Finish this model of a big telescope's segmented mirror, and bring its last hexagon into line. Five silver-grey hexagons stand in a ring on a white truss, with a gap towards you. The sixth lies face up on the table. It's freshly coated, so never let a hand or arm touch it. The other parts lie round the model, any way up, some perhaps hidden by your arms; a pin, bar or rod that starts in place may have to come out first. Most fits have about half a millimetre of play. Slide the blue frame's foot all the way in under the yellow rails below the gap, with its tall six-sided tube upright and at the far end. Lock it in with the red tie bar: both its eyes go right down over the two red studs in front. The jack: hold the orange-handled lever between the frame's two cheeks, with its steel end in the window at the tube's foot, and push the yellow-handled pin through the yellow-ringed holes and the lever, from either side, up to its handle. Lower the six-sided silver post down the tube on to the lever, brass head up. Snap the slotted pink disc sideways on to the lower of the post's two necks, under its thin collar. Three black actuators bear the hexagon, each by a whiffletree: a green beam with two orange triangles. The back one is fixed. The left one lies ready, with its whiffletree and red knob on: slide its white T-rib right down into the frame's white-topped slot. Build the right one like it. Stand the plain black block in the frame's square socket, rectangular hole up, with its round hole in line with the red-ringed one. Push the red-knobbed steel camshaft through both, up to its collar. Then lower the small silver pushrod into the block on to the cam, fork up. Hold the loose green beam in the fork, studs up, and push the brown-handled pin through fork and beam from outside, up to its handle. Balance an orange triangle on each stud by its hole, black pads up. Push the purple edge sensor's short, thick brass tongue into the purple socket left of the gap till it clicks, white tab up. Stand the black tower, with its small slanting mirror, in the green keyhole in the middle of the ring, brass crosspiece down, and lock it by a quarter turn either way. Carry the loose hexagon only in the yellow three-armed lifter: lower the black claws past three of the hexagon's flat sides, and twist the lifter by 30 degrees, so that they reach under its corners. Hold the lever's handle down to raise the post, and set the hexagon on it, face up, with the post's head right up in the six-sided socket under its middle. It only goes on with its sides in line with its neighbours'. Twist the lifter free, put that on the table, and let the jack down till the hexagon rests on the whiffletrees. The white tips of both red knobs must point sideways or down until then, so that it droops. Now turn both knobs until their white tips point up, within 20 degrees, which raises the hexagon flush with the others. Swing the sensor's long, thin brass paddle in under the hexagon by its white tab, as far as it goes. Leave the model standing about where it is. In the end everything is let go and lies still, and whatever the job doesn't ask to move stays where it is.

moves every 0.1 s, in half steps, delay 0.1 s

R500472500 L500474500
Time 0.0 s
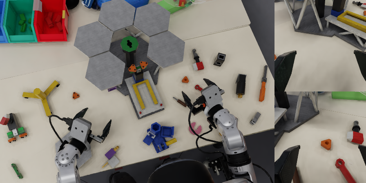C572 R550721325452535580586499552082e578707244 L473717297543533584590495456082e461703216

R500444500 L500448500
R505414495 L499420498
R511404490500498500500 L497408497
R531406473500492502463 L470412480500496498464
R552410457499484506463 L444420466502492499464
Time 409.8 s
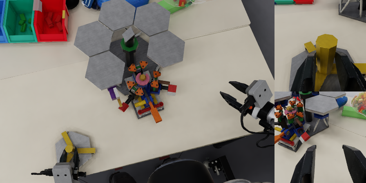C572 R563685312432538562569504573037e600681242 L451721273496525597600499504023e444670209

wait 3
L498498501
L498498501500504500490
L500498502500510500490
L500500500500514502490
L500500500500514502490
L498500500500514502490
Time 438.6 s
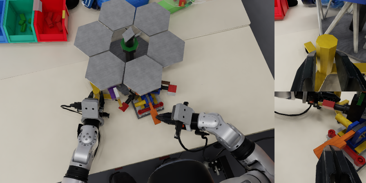C572 R515714298410539517520504598000e587696254 L470722320506525597600498494023e456699230

R497468503
R500464502
R498464501
R498472500
R498480501
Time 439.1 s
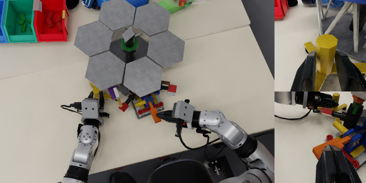C572 R515710298410540516520505598000e587695256 L470722320506525597600498494023e456699230

R498484501503500505500
R498486501503500505500
R498486501505500505500
R496486501505498505500
R498488501
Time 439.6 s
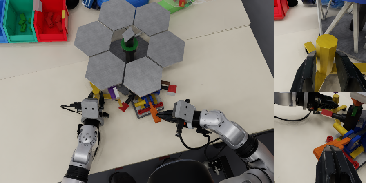C572 R515709298409539517520505598000e588695256 L470722320506525597600498494023e456699230

R498494501
R500496502
hold
hold
hold
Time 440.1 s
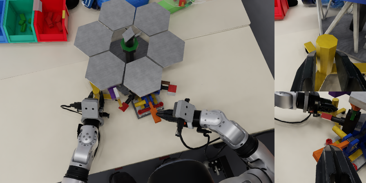C572 R515708299409538517520504598000e588694256 L470722320506525597600498494023e456699229

R521492513508498500540 L500502500500498500514
R541484524518498502540 L500500500500498500510
R561480537528496503539 L500496482500500500508
R566476543534496504520 L502488466
R553482538530496503507 L502482467
R549490537532496504500 L501472471504504491500
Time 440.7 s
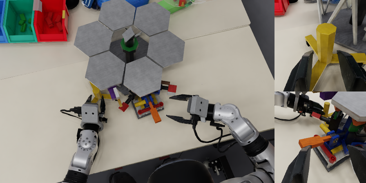C572 R526703306407531520516486598050e591693254 L469723314506527596600499494033e454698225

R552496539536494505500 L501472469504508483500
R553508544542494506500 L503474470503514470518
R547518542544494505500 L506472477503516462518
R534532539545492503500 L507474479502518459510
R524542535543492502500 L509476480500518459500
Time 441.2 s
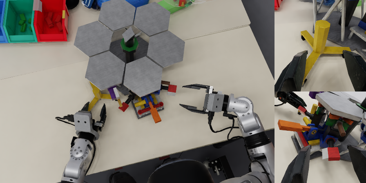C572 R535703315405520522513460591050e586696256 L471720307521526594597479485051e452695219

R511558530541492502500 L511478480500516459500
R503572523541492502500 L513482481498516458500
R502556511525494498500 L517486481498516458500
R504536499509498496500 L519486482498518458500
R504518491 L523488481497518460500
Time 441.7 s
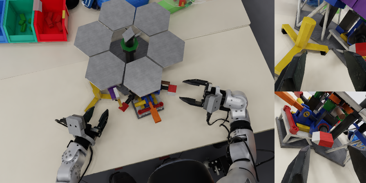C572 R535711320403511522511440579050e576699265 L476716302541519589583451473051e452694217

R499506496 L527490482498518458500
R497504497 L530490485497516460500
R497504497 L530492487496514464500
R497504497 L527494490496510472500
R497502497 L523496491497508477500
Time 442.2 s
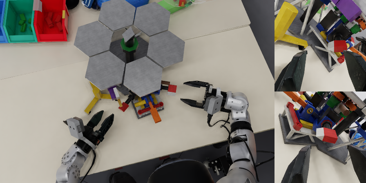C572 R536712320403512522510440579050e576699265 L483714298555509583563431466051e452695217

L520496495498508481500
L518496494498508483500
L517496496498506483500
L517494496500506484500
L517496498500506484500
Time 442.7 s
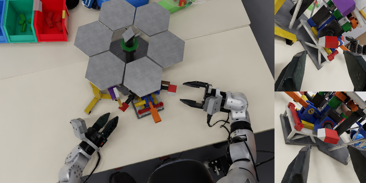C572 R535712320403512521510440579050e576699265 L487713296560503580552423464051e453696217

L510496500500504490500
L504496501
L502496500
L501496502
L501496502
L501496502
L502496500
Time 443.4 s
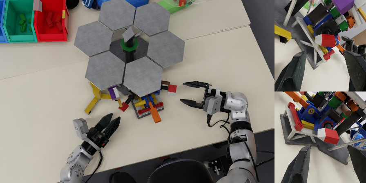C572 R535712320403512521510440579050e576699265 L488713296561501579549421463051e454697218

hold
hold
R493500502487500503500 L507498512507500506500
R487500503474500506500 L515498524513500514500
R480498505463500509500 L520502529511500515500
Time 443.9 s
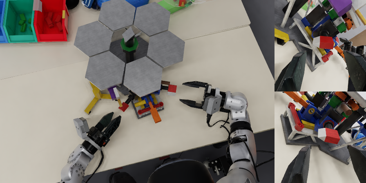C572 R534713320403513520510448585050e576699264 L490711299561498579550424459051e455698219

R480494505460500511500 L520506529505500514500
R486494505473500508500 L512506517500500508500
R485496503486500505500 L511506515
R483498504495500503500 L511506515
R480498505 L512506517
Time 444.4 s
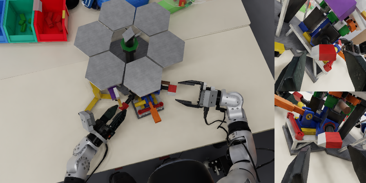C572 R530713320402512518512462592050e575700264 L493711303562499579553426458051e456700223

R485498504498498501500 L507506512
R486498505 L503506505
R486500505 L501504502
R485502503 L502504500
R483500504
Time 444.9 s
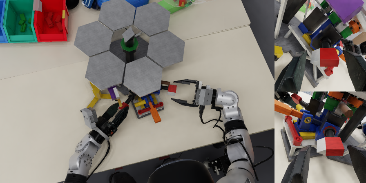C572 R527714321402512517512464592050e574700265 L494712304561499579553426458051e457700225

R485498504
R489496503502500500495 L500504500501500502495
R496496501502500500495 L500502500502500500495
R498496501502500500492 L500500500500500500492
R498498500500500500492 L500498500500500500492
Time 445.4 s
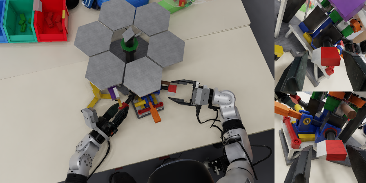C572 R526714321402512518512463592044e573700265 L494712304561500579553427458044e457700225

R500498500500500500492 L500500500500500500492
R500498500500500500492 L500500500500500500492
R500498502500500500492 L500500500500500500492
R500500500500500500492 L500500500500500500492
R500500500500500500495 L500500500500500500495
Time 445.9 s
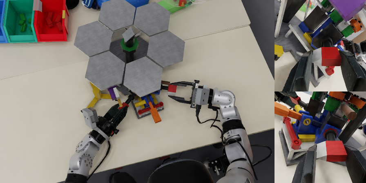C572 R526714321402512518512463592034e573700265 L494712304561500579554427458035e457700225

R500500500500500500495 L500500500500500500495
R500500500500500500506 L500500500500500500506
hold
hold
hold
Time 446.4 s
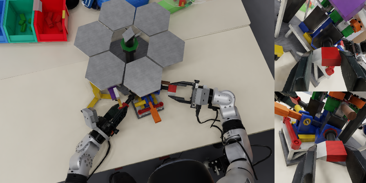C572 R526714321402512518512464592034e573700265 L494712304561500579554427458035e457700225

R500498500487500503500 L500498500511500513500
R500498500474500506500 L498498501521500526500
R500498500465500510500 L498498501527500533500
R500498500462498511500 L498498501528500536500
R500498500462498511500 L498498501530498536500
R500496500462500511500 L498498501530498536500
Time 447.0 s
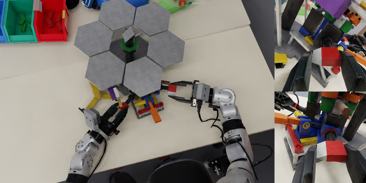C572 R525715321402511514513486598034e574700265 L494713304562500579567448447035e457700225

R500496500462500511500 L498498501530498536500
R500496500460500511500 L500498500528498536500
R500496500460500511500 L500498500528498536500
R500494502463500509500 L500498502528498536500
R500494502463500509500 L498498501530498536500
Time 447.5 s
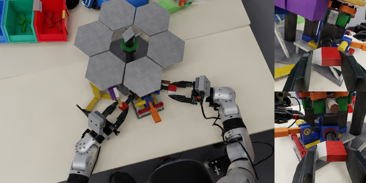C572 R525716320401508512513515598034e574699265 L494713305562499579577481439035e457701225

R500494502462502511500 L498498501530498536500
R500494502462502511500 L500498500530498536500
R500494502462502511500 L500498500528498536500
R501494502462502511500 L500498500528498536500
R501494504462502511500 L500498500528498536500
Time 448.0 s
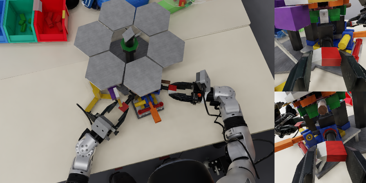C572 R525716319401504511512543590034e575698266 L493714305562499579578516439035e457701226

R501494504462504511500 L500498500528498536500
R501494504462504511500 L500498502530500536500
R501494504462504511500 L500498502530500536500
R501496504463504509500 L500498500528498536500
R501496506461504509500 L500500500528498536500
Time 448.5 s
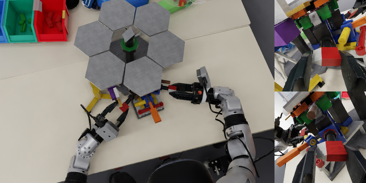C572 R525716318401501512509567574034e574697268 L492714306562499578569549446035e457700227

R501496506461504509500 L500498500528498536500
R501496504461504509500 L498498500528498536500
R501496506463506509500 L500498500528498536500
R501496506463506509500 L500498500528500536500
R501496506463506509500 L500500500528500536500
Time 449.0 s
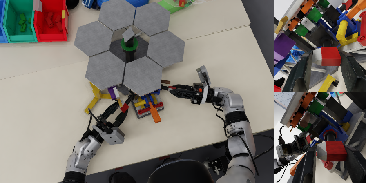C572 R525716317401498514506585552034e574695270 L492714306562499578551576460035e456700227

R501498506461506509500 L500500500528500536500
R501496506461504509500 L500500500528498536500
R501498506461504509500 L500498500528498536500
R501498506463506507500 L500498500528498536500
R501498506463506507500 L500498500528498536500
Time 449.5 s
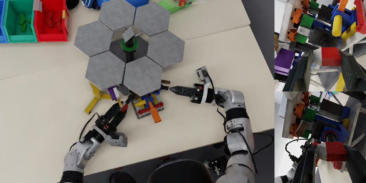C572 R524716316402497517501598522034e573694272 L491713306563499578525595480035e456699227

R501498506463506507500 L498500500528498536500
R501498504461506507500 L498500500528498536500
R501500504461506507500 L498498500529498534500
R501498504476504505500 L498498500520498521500
R501500502489502503500 L498498501510498511500
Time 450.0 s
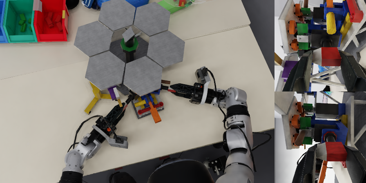C572 R524715315402498520498600498034e572692273 L491713307563500578503600498035e455698227

hold
hold
hold
hold
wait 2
R501500502500500498514 L498498500500500498514
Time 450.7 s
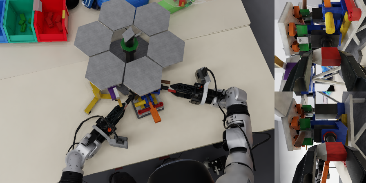C572 R524715315402498521497600497034e571692274 L491713307563500578501600499035e455698226

R500500502500500500513 L498498500500500498513
R500498500500500500508 L500500500500500498508
hold
hold
hold
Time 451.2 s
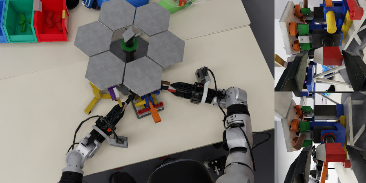C572 R524715316402499521498600498047e572692274 L491712307563499578502600500047e455698226

hold
hold
R507500496 L496502493
R514502493498498501500 L491502487500502502500
R522500493 L486502480
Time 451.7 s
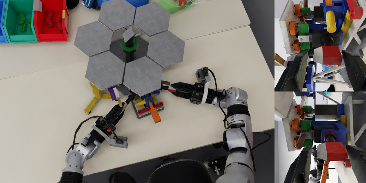C572 R525715315402497521496600498047e572692274 L490713306563499578502600499047e455698226

R526504494 L485498478
R525506492 L486494480
R516508494 L491494487
R514506495 L492494490
R515504496 L490496489
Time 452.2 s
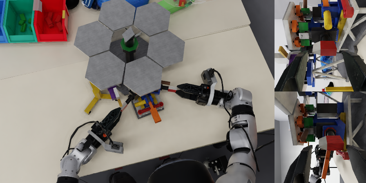C572 R530714314402496521495600497047e574691273 L487713302563499578502600499047e453696223

R517506496 L487496486
R520508495 L487496486
R517508496 L491498487
R513508497 L494496492
R507508498 L497498497
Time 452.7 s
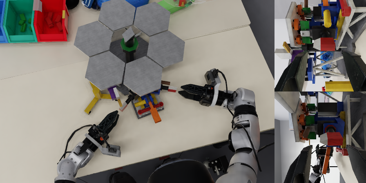C572 R532714314402496521495600497047e575690273 L486713300563499578502600499047e452695221

R504506499
R504506499
R504504501
R504504501
R502504500
hold
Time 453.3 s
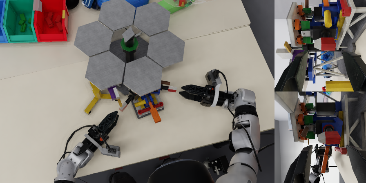C572 R533715314402497521496600497047e576690272 L486713300563499578502600500047e452695220

hold
hold
R511490497513502489500 L493486496487494493460
R520478493525502481500 L487474495475488486460
R525458492534502479500 L484464496468486480468
R520450495536502480500 L487458501466486477488
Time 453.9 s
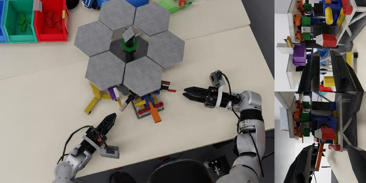C572 R538714313403508522510599509047e581691268 L483710299558507581509598485000e450692217

R522450493536502480500 L487460501466486477500
R524452494536502480500 L489464502464484477500
R526452494536502478500 L491468504464484477500
R525454492534504477500e538480470 L492468506466484477500
R525456492534504477500e539476468 L494472507466484477500
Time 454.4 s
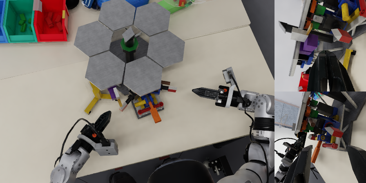C572 R545707312407522528531589533047e588690261 L480703299550520584528588462000e447686215

R523454491536502480500 L494474507464484477500
R521456491536502480500 L494476509464484477500
R527454492536504478500 L495476511464484479500
R526454494536504478500 L497478514464484479500
R528454494536504478500 L499482514464484479500
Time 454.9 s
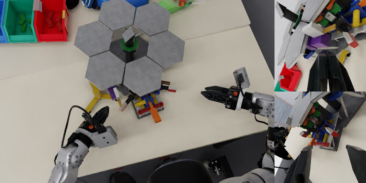C572 R551700312411531535545573551047e594686256 L480698300545533583545572447000e445681218

R530456495534504477500 L498486516462484478500
R532458495535504476500 L498490516462484480500
R521470497524504485500 L498502508472488487500
R521472499524504487500 L499508506474490489500
R521474499522504487500 L500502510476490488500
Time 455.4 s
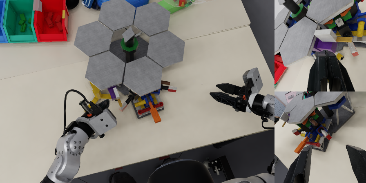C572 R557692311417535543556552564047e598682251 L481695302543546578560551438000e444678226

R523476497523504483500 L501494515478490488500
R516480500515504489500 L496504509483492492500
R516482500514504491500 L495508505490494498500
R516484500512504493500 L495504503
R517484498514504491500 L497498503
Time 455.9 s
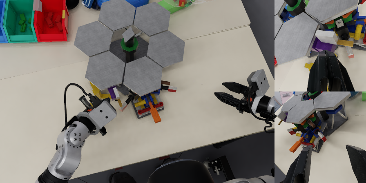C572 R560689311420537548560541568047e599681249 L481695303542551575564542436000e444678230

R516482500515504489500 L497496503
R519484498515504489500 L497494505
R516488500510504492500 L497496505
R512490501507502496500 L497496503
R508494502
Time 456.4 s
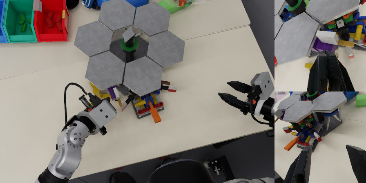C572 R562686311423538551563532571047e600680247 L481695303542551575564542436000e444677230

R508498502
R508498502
R508500502
R506498501
R504498501
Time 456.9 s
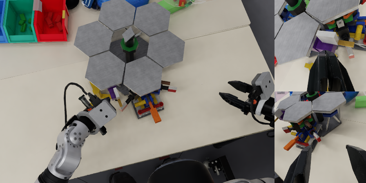C572 R562686311423538552563531571047e600680247 L481695303542551575564542436000e444677230

R504500501
hold
hold
hold
hold
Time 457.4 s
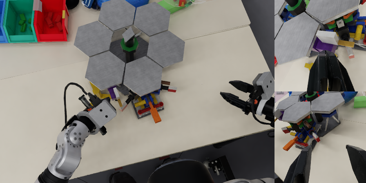C572 R563686311423538552563531571047e600680246 L481695303542551575564542436000e444678231

L505500503
L511500505
L514502503
L514504501
L516504504
L516504504
